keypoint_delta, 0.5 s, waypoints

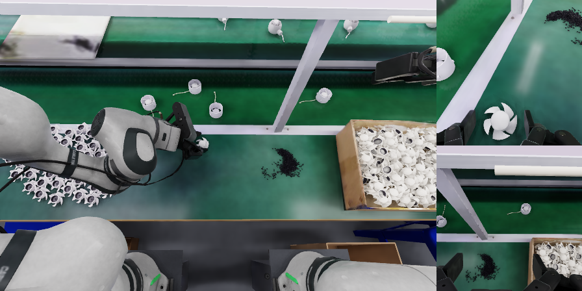R 330 304 278, 0 86 52, 100 1 -2, 89. L -45 695 339, 63 74 23, 35 -1 -94, 66. Camera 720, 2 90 43, 100 -2 0

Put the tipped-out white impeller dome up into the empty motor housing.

R500500500495500500504500500 L503504500501497507505496499
